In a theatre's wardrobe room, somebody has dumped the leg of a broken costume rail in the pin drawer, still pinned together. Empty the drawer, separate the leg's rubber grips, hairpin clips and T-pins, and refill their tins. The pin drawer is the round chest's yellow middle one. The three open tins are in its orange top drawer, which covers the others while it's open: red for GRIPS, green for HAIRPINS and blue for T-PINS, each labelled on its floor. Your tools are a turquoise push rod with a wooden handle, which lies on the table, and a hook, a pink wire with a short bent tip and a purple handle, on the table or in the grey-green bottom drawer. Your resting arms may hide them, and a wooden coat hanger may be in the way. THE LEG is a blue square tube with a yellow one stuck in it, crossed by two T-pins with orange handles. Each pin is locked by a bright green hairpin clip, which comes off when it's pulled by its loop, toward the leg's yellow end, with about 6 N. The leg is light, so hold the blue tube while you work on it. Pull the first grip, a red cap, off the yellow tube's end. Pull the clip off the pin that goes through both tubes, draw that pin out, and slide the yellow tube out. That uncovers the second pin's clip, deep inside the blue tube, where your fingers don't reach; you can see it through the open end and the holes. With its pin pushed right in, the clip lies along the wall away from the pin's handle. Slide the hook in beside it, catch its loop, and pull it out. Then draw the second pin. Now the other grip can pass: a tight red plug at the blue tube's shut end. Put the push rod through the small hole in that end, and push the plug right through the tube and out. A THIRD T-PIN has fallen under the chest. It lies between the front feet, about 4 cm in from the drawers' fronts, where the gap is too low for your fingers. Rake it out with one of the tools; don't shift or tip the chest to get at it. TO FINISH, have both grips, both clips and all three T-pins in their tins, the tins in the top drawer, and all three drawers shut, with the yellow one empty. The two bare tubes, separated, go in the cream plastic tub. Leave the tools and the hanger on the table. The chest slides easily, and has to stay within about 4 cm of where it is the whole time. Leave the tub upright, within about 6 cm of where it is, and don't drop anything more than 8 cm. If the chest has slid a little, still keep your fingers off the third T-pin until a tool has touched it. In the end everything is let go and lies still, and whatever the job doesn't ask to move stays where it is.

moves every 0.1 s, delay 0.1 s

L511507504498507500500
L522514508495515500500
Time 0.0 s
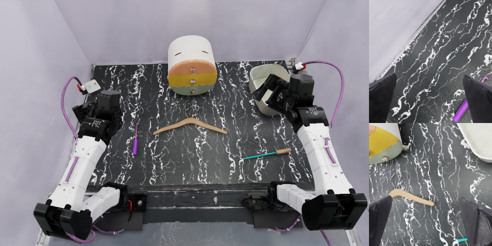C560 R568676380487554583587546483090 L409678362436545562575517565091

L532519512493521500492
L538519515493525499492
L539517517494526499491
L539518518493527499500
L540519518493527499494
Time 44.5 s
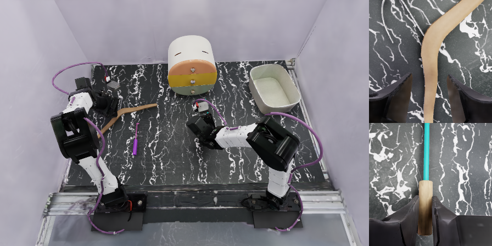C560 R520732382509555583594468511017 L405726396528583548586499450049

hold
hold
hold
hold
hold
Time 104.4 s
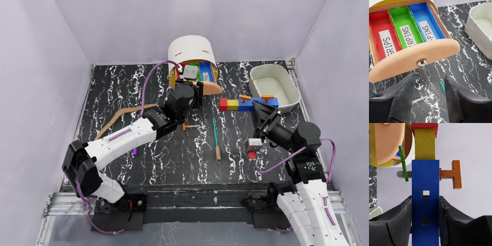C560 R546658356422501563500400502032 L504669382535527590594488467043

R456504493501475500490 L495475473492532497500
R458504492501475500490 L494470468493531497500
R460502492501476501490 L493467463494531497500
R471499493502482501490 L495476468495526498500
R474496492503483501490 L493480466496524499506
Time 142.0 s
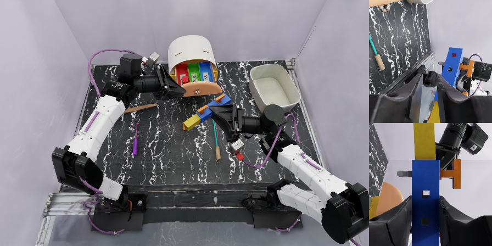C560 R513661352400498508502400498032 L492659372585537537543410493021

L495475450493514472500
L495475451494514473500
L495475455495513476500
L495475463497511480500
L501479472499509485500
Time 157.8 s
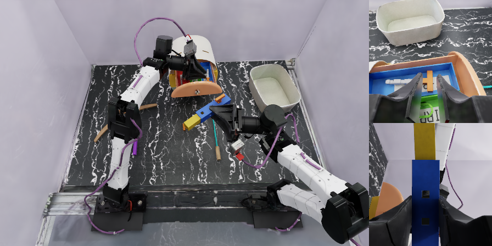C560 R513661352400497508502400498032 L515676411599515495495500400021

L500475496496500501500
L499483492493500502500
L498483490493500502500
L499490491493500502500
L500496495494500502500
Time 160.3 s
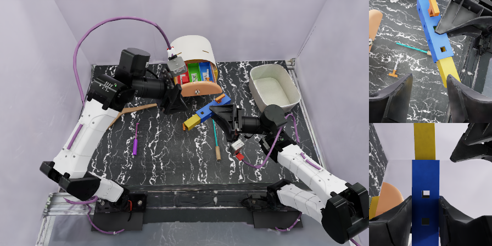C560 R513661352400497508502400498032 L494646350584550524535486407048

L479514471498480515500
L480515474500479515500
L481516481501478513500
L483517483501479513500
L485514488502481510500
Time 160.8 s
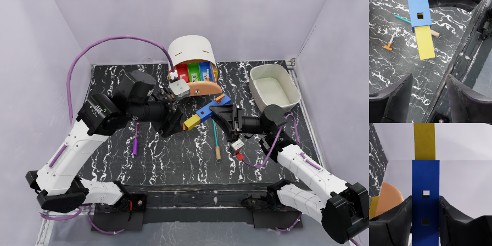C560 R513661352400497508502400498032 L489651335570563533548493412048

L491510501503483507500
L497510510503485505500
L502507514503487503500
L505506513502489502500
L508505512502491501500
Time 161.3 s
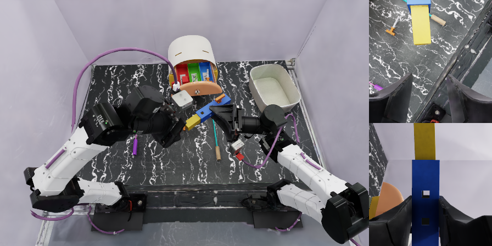C560 R513661352400497508502400498032 L488655331561569540557498418048

L510506512502492500500
L511505512503493500500
L511503512503494499500
L510499512504494498500
L509498511503494498500
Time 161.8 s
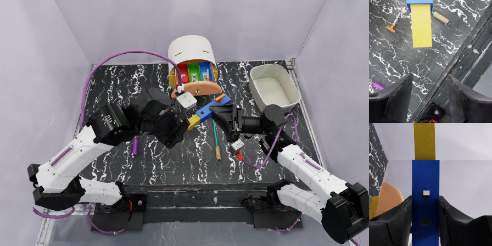C560 R513661352400497508502400498032 L489658332558571541559499419048

L507497510503494498500
L507496509503495498500
L506496509503495498500
L506495509504495498500
L506496508503495498500
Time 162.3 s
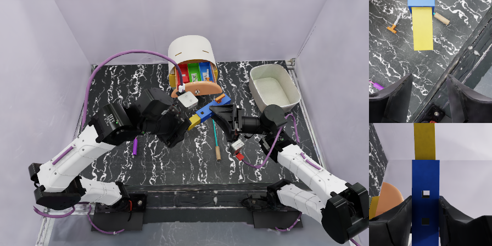C560 R513661352400497508502400498032 L490658333557570542560499420048

L504496506502497498500
L502497504501498498500
L500497502
L499498501
hold
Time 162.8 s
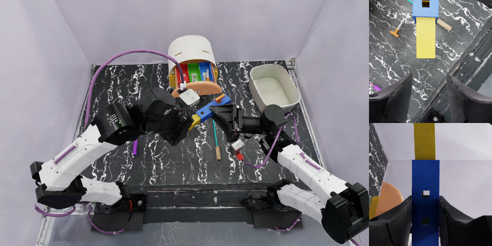C560 R513661352400497508502400498032 L491658335557568546563500422048

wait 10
L504503506502500501500
L509506512503501501500
L514509517503501501500
L518513520503501501500
L521516521502501502500
L523517520
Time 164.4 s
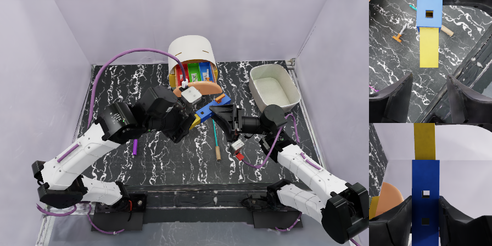C560 R513661352400497508502400498032 L494658338557567548563501422048

L518512515
L512509510
L507507505
L505506504
L504507503500501502460
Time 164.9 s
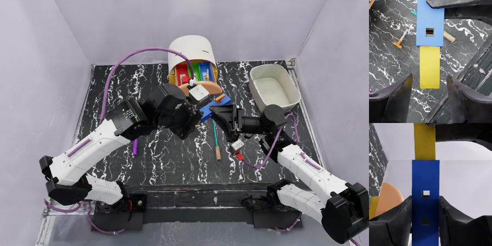C560 R513661352400497508502400498032 L498660342557566548563503422048

L504507503500501502460
L503508503499501502464
L503507502499501502477
L503506502500501502477
R500497499 L503505502500501501477
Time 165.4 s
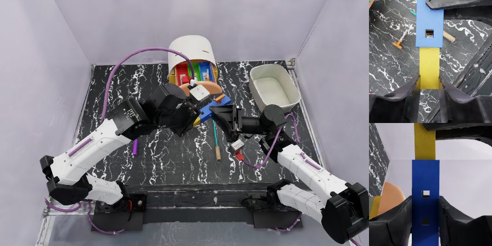C560 R513662352400498508502400499032 L498661342557567548562503422024

R503495506502504501490 L495508496498501504490
R507495513502508501490 L487513491496501507490
R507494514502508501490 L482513487495500507490
R507494514502508501490 L477513483495500508490
R506493513502508502490 L472513479495500508490
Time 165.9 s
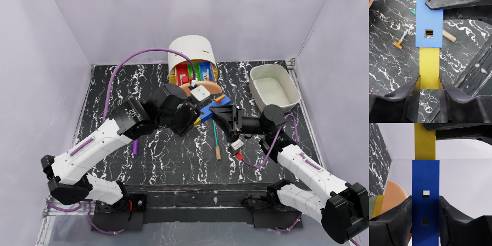C560 R514663352400499509501400500032 L498662342557567548562503421024

R507492514502509502490 L467513476494501509490
R508492515502509502490 L462514473494500510490
R508492517502510502490 L459513471493500510490
R509492519502511502490 L455514467493500512490
R510492521501513502490 L451515466492500513490
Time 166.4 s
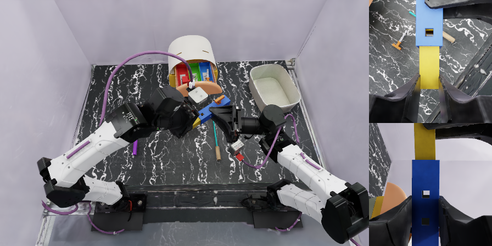C560 R513663352400499508501400499032 L497662341558566548561503421025

R510492519501512502490 L458514471493500512490
R506491510502506502490 L472510479495500508490
R502492501502501502490 L486502487498500503490
R499493495502497501490 L493493491501500498490
R498494495502497501490 L495490492501500496490
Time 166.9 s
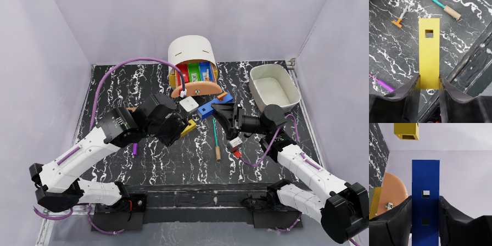C560 R515662356401498515502400499032 L488667335551574544562505421025

R497495493501496501490 L496488494502500495490
R497495492501495501490 L498485495503499494490
R496496491501495500490 L500483496504499493490
R496497489501494500490 L500482497504499492490
R496497491501495500490 L500483496504499492490
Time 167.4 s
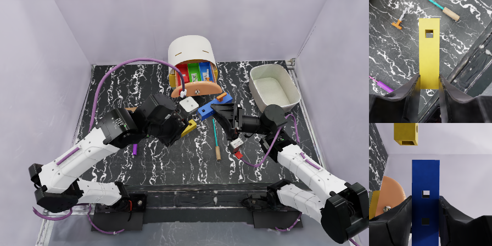C560 R514662354401498512502400498032 L488666335553572545561504421025

R496497492501496500490 L498485496503499493490
R497497494501497500490 L497486495502499494490
R497497494 L496488495502499495490
R497497495 L496488495501499496490
R498497495 L496489494501499496490
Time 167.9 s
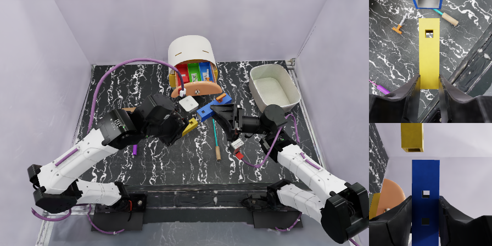C560 R514662353401498510502400498032 L489665336555570546561504421025

R498497496 L496489495501499496490
R499497497 L497491496501499497490
R499497498 L498494498
R500497499 L499497500
R500498500
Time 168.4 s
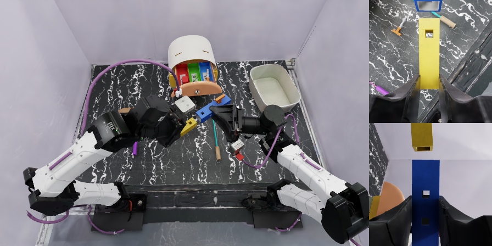C560 R513661352400498508502400498032 L488662334558567547561503421025

hold
hold
L499502501
L499503501
L500503500
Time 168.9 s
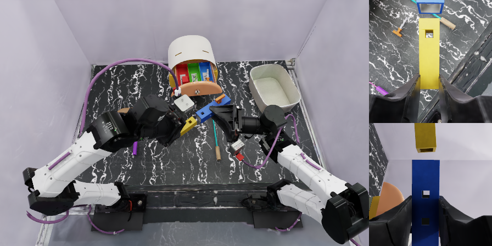C560 R513661352400498508502400498032 L488661334558566548562503421025

L500503500
L500502501
hold
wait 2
L497508496494505504490
L493515493488509508490
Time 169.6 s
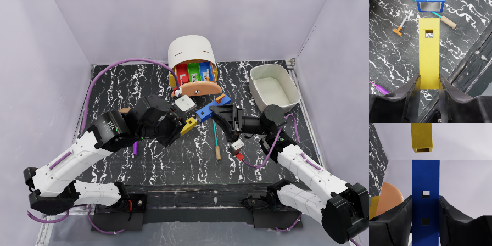C560 R513661352400498508502400498032 L488662334557567547562503421025

L489522489483513512490
L485526486481516514490
L480530481479519515490
L476532479478520515490
L472535481480518515490
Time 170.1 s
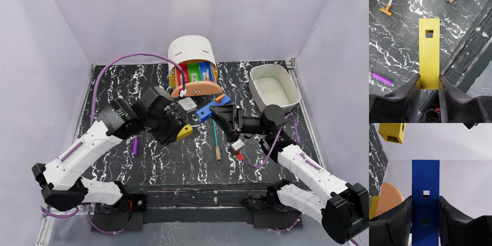C560 R513661352400498508502400498032 L483670334549582529555497416025

L470537482482515514490
L471537483484513512490
L471542486487508511490
L473544490491503509490
L475546494494500507490
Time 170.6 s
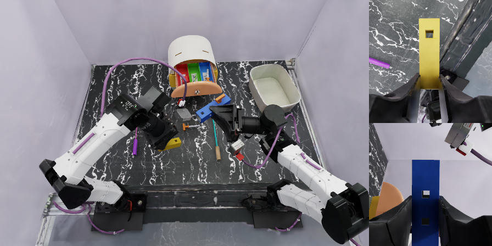C560 R513661352400498508502400498032 L473683331535593509548490413025

L483532497498499503490
L491530505505494499490
L497533510510488497490
L498531510509488498490
L506529512511483496490
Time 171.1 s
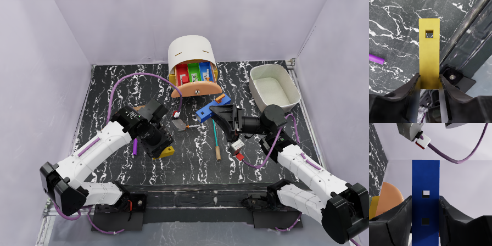C560 R513661352400498508502400498032 L467698330529595509554492416025

L515527516514481494490
L521532516516477493490
L524530516517475491490
L530526520518473489490
L533523522518472488490
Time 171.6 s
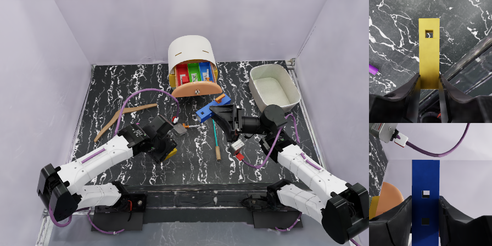C560 R513661352400498508502400498032 L471711333527592529570502428025

L536521522519472487490
L537521522518471487490
L538523521518471487490
L538521522518471487490
L527513519515477489490
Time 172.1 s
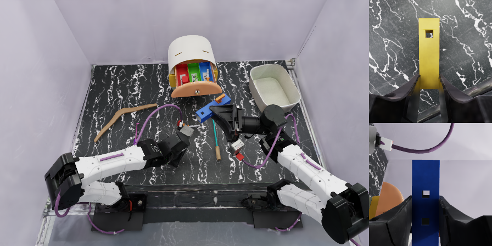C560 R513661352400498508502400498032 L484721337524582552586506450025

L521512517513479489490
L515512515512482490490
L514516512511484492490
L510517508509488495490
L504515507507491496490
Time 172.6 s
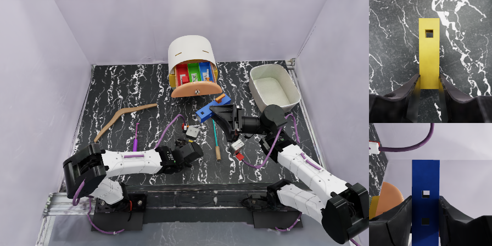C560 R513661352400498508502400498032 L494727341520572566595503468025

L499512507505493497490
L496512505504495498490
L495513504503496500490
L494513503503497501490
L494513502503497501490
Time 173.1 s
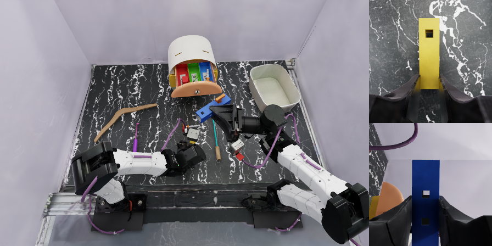C560 R513661352400498508502400498032 L496731342519570569596500473025

L494513502502498501490
L493511501502498501490
L493508501502498501490
L493506501502498501490
L493505501502498502490
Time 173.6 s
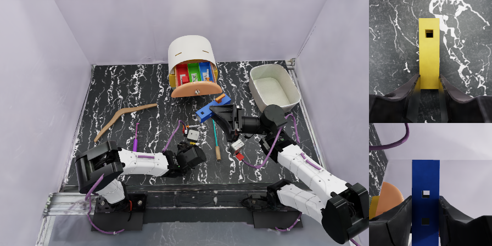C560 R513661352400498508502400498032 L496734342519569570597499474025

L492505501502498502490
L491505500502498502490
L492504500
L495502500
hold
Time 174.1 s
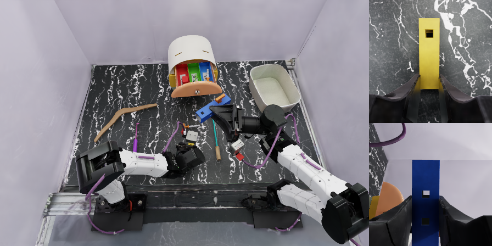C560 R513661352400498508502400498032 L495735342517568571597501475025

hold
hold
hold
hold
L500500500500501500516
L500500500500501500516
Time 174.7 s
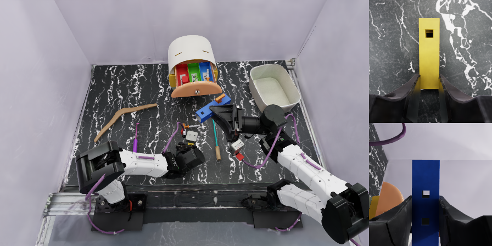C560 R513661352400498508502400498032 L495735343517568572597501476025

L500500500499501500515
hold
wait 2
L502499499
L501481499
L500463499
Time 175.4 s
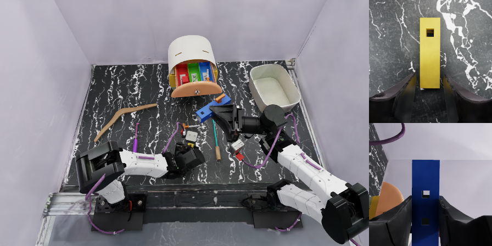C560 R513661352400498508502400498032 L494735343517568572597502476039

L486462503499498500500
L473469506498496499500
L456488507496495502500
L459502504495496505500
L457509502494497507500
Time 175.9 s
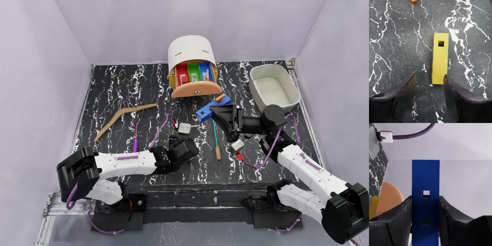C560 R513661352400498508502400498032 L488723345516566573598497481039

L459508501494497505500
L452507504494496504500
L460505503495497503500
L462504503495498503500
L462506502494498503500
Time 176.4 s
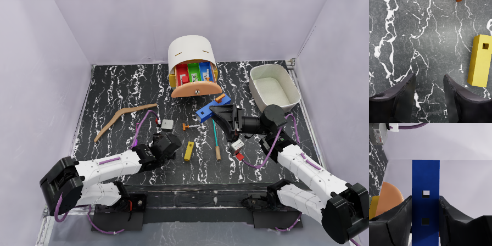C560 R513661352400498508502400498032 L473723348509568572599498489039

L454508503494497503500
L463507501494498503500
L465506500494499503500
L465507501494500503500
L458509502493499502500
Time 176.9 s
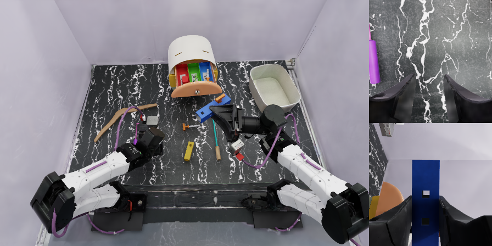C560 R513661352400498508502400498032 L458723351503570571600499497039

L465507500494500502500
L473506499494502501500
L480507498494503501500
L480508498494502501500
L482507498495502501500
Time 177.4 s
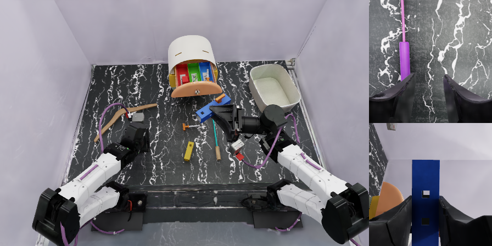C560 R513661352400498508502400498032 L444723354497573569600500504039

L487506498496503500500
L490506497496503500500
L492505497497502499500
L494505498497502499500
L493505498497502499500
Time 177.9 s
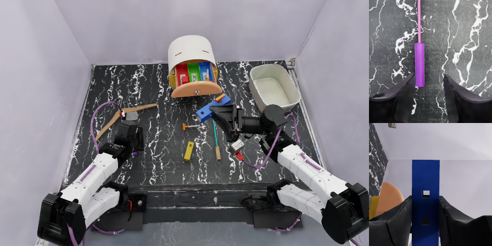C560 R513661352400498508502400498032 L438723354496574567600501506039

L493505498497502499500
L495505498497502499500
L498504498497502499500
L501504497498502499500
L502504497498502499500
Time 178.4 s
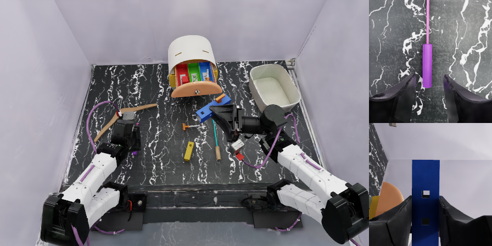C560 R513661352400498508502400498032 L435724355495575566600501507039

L502504497
L502504497498502499500
L501504497
L501503498
L500503498
hold
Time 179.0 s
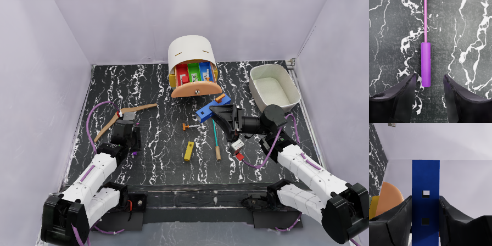C560 R513661352400498508502400498032 L436724354496575566600500505039

hold
hold
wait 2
L497510502
L496517503
L495522505
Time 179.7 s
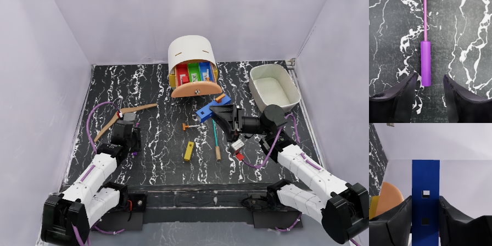C560 R513661352400498508502400498032 L435726353496577564600501505039

L498516509
L501505513505501499500
L503501514506501499500
L503500512506501499500
L502503509505501499500
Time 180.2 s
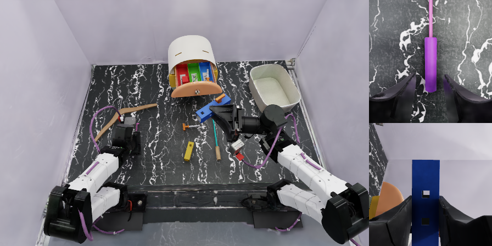C560 R513661352400498508502400498032 L434734353495578562600502505039

L502505508504501499500
L502504508504501499500
L502504509504500499500
L502501509505500499500
L502499509505500499500
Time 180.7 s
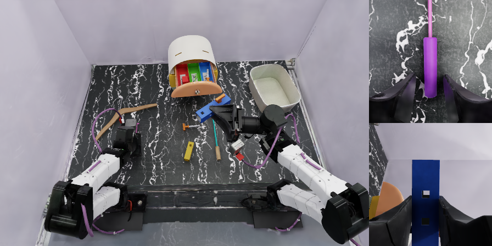C560 R513661352400498508502400498032 L434737353496578562600502505039

L502498507504500499500
L502498505
L501498504
L501498504
L501498504
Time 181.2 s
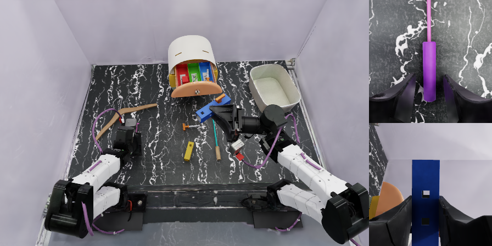C560 R513661352400498508502400498032 L434737354496577564600501505039

L501498503
L501498503
L501498502
hold
hold
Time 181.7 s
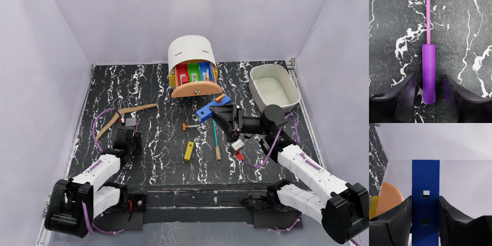C560 R513661352400498508502400498032 L434737355496576565600501505039

L500499500500500500461
L501500500500500500461
L501500500500500500475
L500499500500500500485
L500500500500500500485
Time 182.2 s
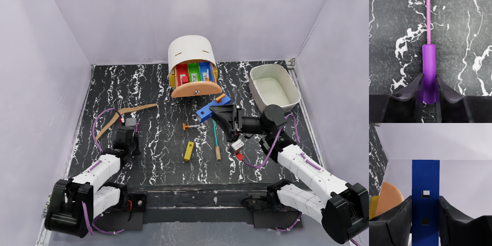C560 R513661352400498508502400498032 L434737355496576565600501505016

L500500500500500500485
L500488500
L500477500
L500466500
L501458502
L500470500
L499486495
L499498493496500501490
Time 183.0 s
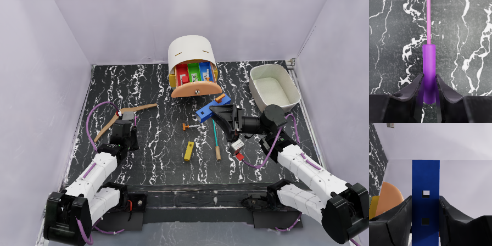C560 R513661352400498508502400498032 L435726357497574567600500505016

L499499494497500500490
L500497498
L500495500
L500495501
L501494502
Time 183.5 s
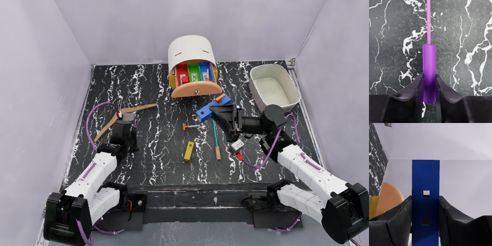C560 R513661352400498508502400498032 L434727355496577564600501505016

L500495502
L500497502
hold
hold
hold
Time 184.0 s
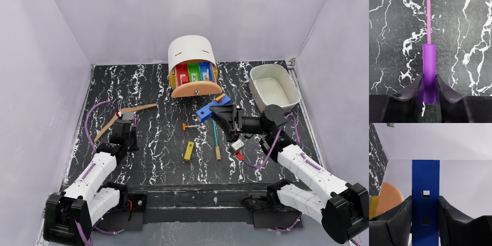C560 R513661352400498508502400498032 L435726355497576565600500504016

R501501503499506500490 L505487497501507503490
R502502506499512499490 L511475494503514506490
R503503509498518499490 L517463491505521508490
R504505509498521499490 L520460488505525510490
R506508512497524498490 L520464484503527512490
R507512516496525498490 L518469482501527513490
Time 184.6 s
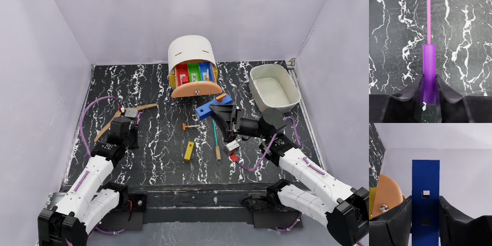C560 R513659353402497521503400497032 L439713355505570571599505488016

R508515515496520497490 L518471481500527513490
R508514512496514497490 L518470482501527513490
R508513508497509498490 L518468482501527513490
R505510503499505498490 L518468483502527514490
R503507499 L518468483502527514490
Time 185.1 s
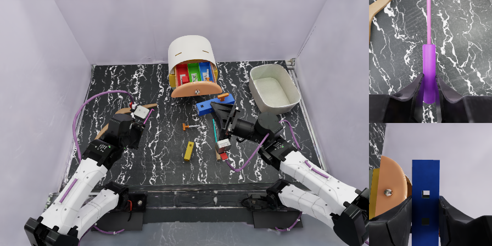C560 R514661357408500539500400500032 L446697350519567572589519459016

R501506497 L518469484502527514490
R501506497 L517470484502527514490
R500504498 L517470484502527514490
R500503500 L518472485502527514490
L519472485502528514490
